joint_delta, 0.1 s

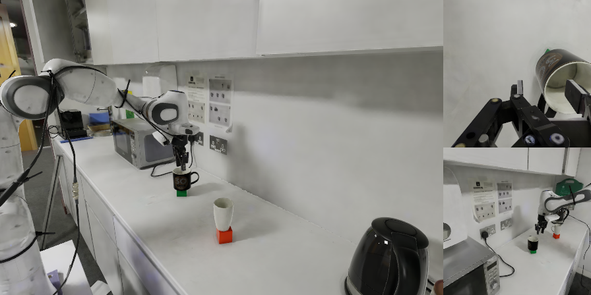R joints 5 5 -1 -108 3 116 13, 596 46 176, 5 4 -100, 17 98 5, 53. Camera 87 -786 577, 64 70 -30, 74 -67 3

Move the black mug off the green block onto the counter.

R507542502566480456523501
